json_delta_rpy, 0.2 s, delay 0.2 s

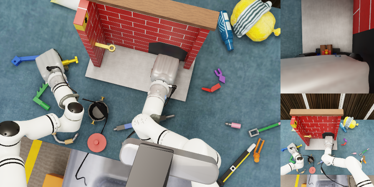R 513 -9 63, 1 25 -97, 100 -4 1, 44, tips -13 68 130, -12 132 136, -17 90 80, -35 89 75, -54 94 72. L 480 333 23, 36 -34 -87, 69 73 0, 19, tips 20 74 128, 23 117 134, 24 86 78, 40 87 71, 58 93 65. Camera 195 -17 1360, 17 4 -98, 21 -98 0

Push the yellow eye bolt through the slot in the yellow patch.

{"right": {"grip": 0.49}, "left": {"position": {"x": 30.9, "y": 29.6, "z": 48.2}, "rotation": {"roll": -2.6, "pitch": -6.8, "yaw": 7.4}, "grip": 0.00}}
